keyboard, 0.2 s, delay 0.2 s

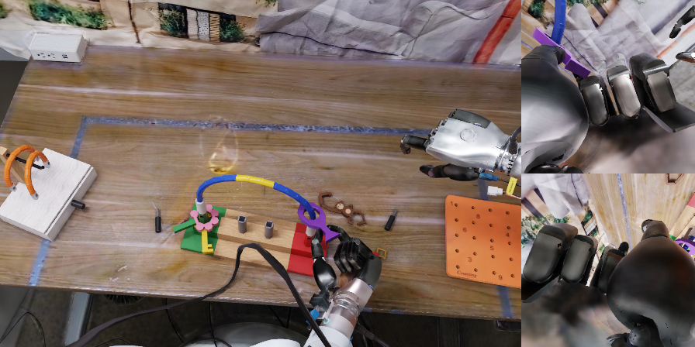R 283 779 498, -31 89 33, 66 45 -60, 32, tips -2 -141 244, -1 -183 244, 9 -146 145, 33 -145 138, 48 -147 128. L 124 917 421, -42 -12 90, 89 10 44, 9, tips -32 159 228, -33 178 228, -13 155 133, 7 158 128, 24 168 121. Camera 1105, 0 86 52, 100 0 0

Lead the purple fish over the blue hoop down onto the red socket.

R> z3 L> f18 x9
